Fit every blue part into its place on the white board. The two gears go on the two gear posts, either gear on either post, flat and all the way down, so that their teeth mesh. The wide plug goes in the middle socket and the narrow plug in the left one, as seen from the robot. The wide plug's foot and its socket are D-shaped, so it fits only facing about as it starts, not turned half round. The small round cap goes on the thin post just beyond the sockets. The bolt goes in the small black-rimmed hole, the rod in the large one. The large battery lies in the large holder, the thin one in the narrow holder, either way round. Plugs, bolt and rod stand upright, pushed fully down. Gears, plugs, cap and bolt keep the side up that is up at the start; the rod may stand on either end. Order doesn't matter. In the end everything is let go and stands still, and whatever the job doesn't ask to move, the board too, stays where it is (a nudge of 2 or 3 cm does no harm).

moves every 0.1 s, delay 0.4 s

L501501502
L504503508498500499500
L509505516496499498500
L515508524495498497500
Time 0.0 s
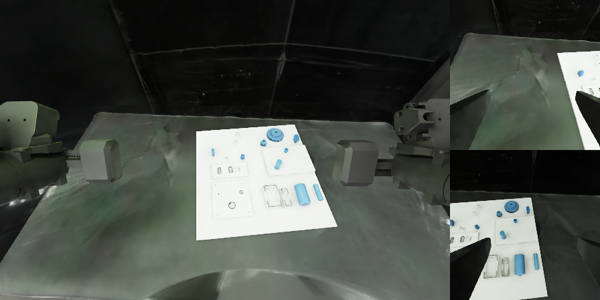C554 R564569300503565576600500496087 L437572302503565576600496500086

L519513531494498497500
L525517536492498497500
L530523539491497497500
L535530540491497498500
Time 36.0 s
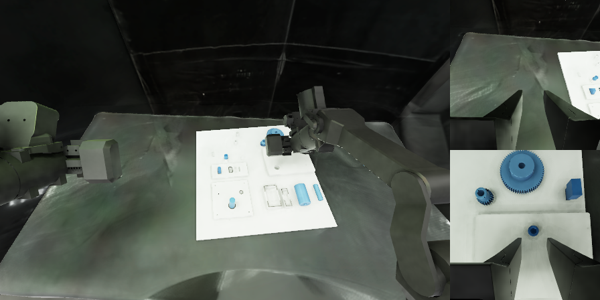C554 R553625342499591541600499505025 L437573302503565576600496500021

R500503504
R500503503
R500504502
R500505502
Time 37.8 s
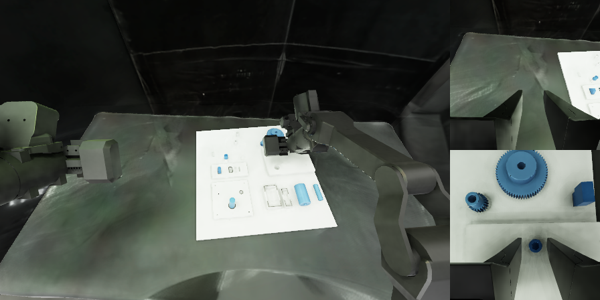C554 R552631346499591541600499505025 L437573302503565576600496500021

hold
hold
R500494500
R500488500
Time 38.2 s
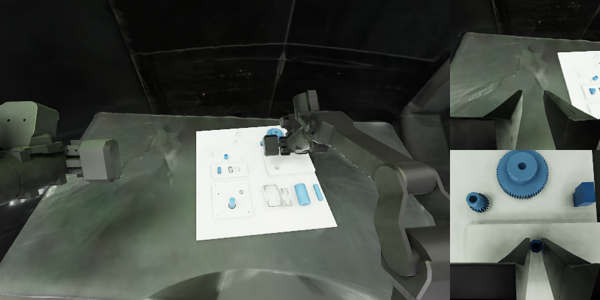C554 R552631346499591541600499505010 L437573302503565576600496500021

R500485500
R500485500
R501491500
R500497500
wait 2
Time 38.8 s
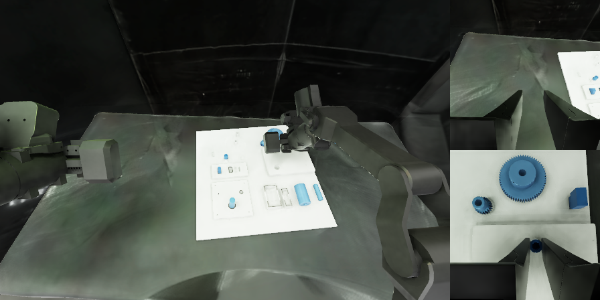C554 R552626346499591541600499505010 L437573302503565576600496500021

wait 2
R493500496500499500500
R475499486500495500500
R452499472500489500500
R437500457500485500500
R433502445500483500500
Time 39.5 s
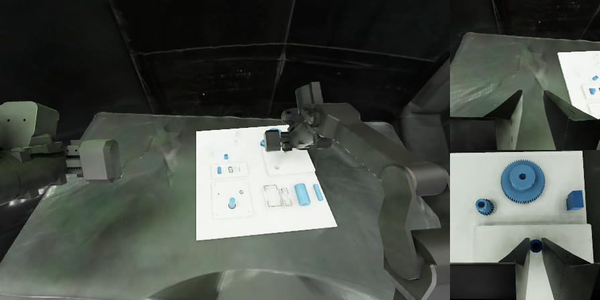C554 R552625345499591541600499505010 L437573302503565576600496500021

R438504438500482500500
R448505439500483500500
R463505449500487500500
R479504467500492500500
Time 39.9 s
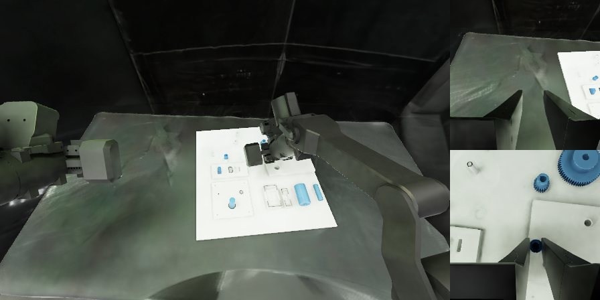C554 R533625333492591540598499521010 L437573302503565576600496500021

R492501486500497500500
R499500497
hold
hold
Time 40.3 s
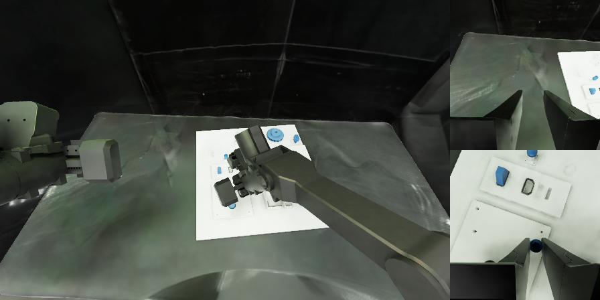C554 R513626311484591538591499541010 L437573302503565576600496500021

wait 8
R500502500
R500504500
R500504500
R500504500
R500505500
R500506500
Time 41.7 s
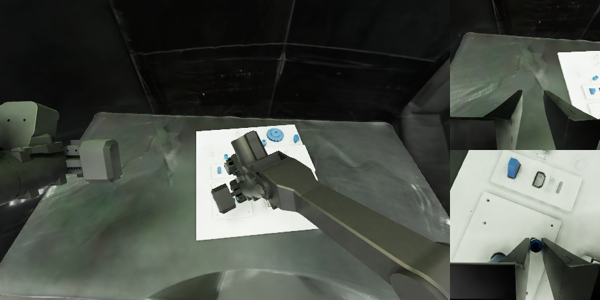C554 R512627309483591538590499543010 L437573302503565576600496500021

R500506500
R500505500
R500504500
R500505500
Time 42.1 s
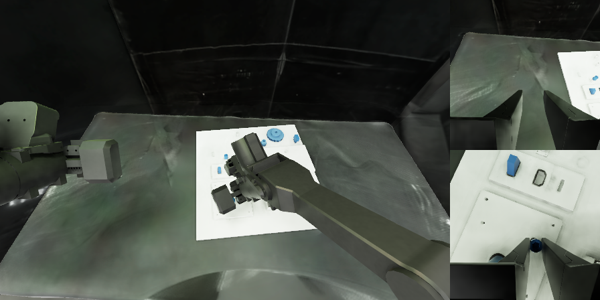C554 R512628309483591538590499543010 L437573302503565576600496500021

R500506500
R500504500
R500502499
hold
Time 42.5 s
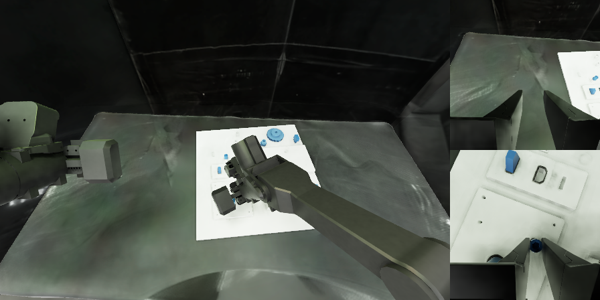C554 R512630310483591538590499543010 L437573302503565576600496500021

R500502499
R500502499
hold
hold
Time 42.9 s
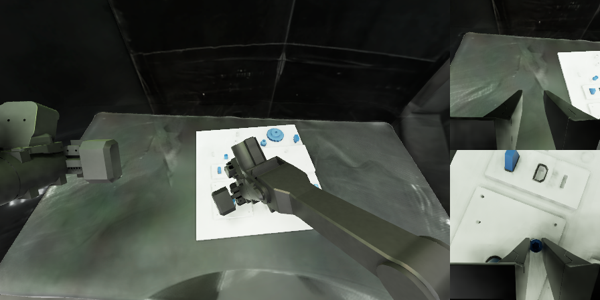C554 R512631310483591538590499543010 L437573302503565576600496500021

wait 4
R499500500500500500513
R500500500500500500513
R500500500500500500507
R499498501
R499498501
hold
hold
R501494499
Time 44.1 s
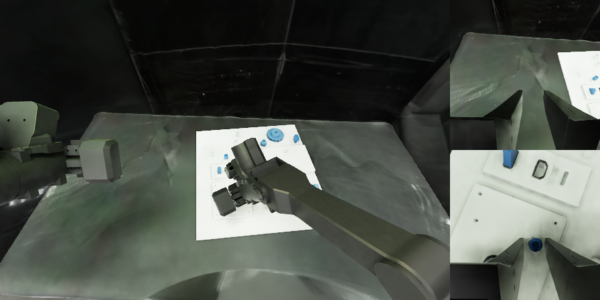C554 R513632309484591537591499542021 L437573302503565576600496500021

R501488498
R502485497
R501488497
R500494499
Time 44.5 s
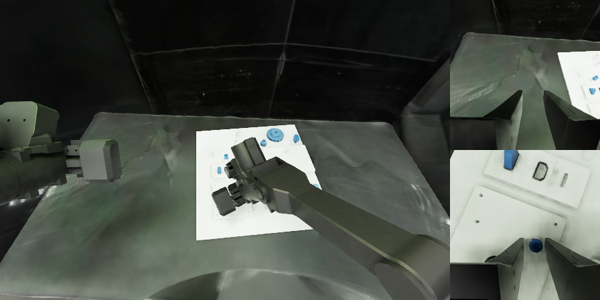C554 R512631310484591538591499542021 L437573302503565576600496500021

hold
hold
hold
hold
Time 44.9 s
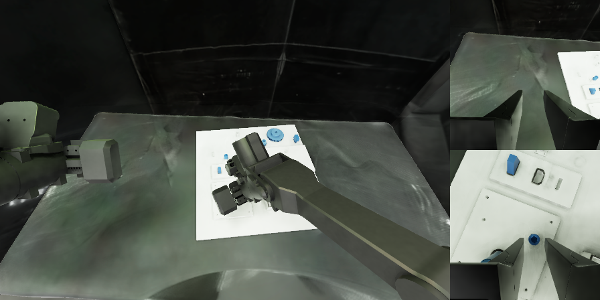C554 R513626309484591538591499542021 L437573302503565576600496500021

R502500505
R510498518501503501500
R519496535502506501500
R530494550502508502500
R542495559503510502500
R553495563504511501500
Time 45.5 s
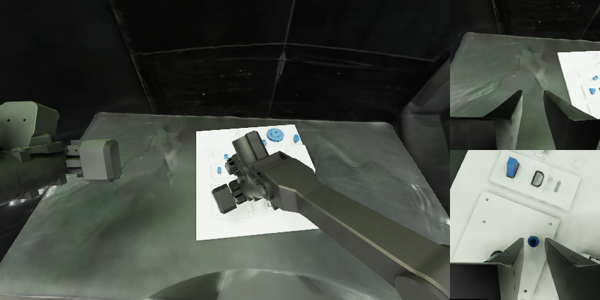C554 R513626310484591538591499542021 L437573302503565576600496500021

R562497562504512501500
R568499556503512501500
R569501548503511501500
R563502538503510500500
